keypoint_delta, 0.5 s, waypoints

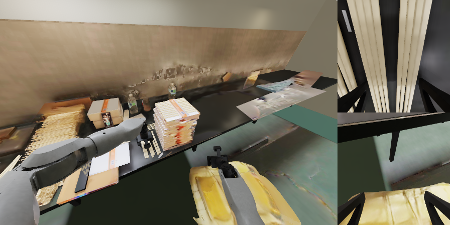R 337 726 452, 7 60 79, 99 -12 1, 89. L -181 691 541, 0 100 0, -92 0 -40, 75. Base. Camera 703, 0 58 81, 100 0 0

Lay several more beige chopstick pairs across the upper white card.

L500500500521500509479500491 B500500500
